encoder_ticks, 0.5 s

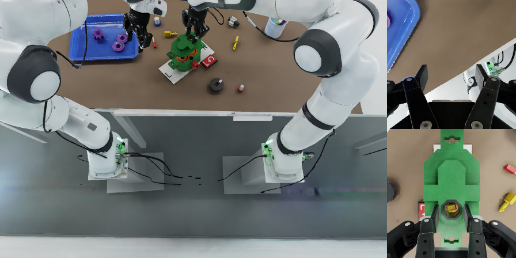R joints 33 10 6 -109 16 118 -100, 414 19 148, -19 18 -96, 73 68 -1, 40. L joints -31 -14 -5 -127 6 91 15, 332 246 193, -28 31 -91, -74 -67 0, 68. Camera -281 14 1001, 31 -1 -95, 1 -100 1
2425,2162,2120,807,2233,3385,909,40,1695,1892,1989,604,2118,3081,2215,68

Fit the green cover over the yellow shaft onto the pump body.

2426,2176,2121,779,2237,3431,899,1,1695,1892,1989,604,2118,3081,2215,68
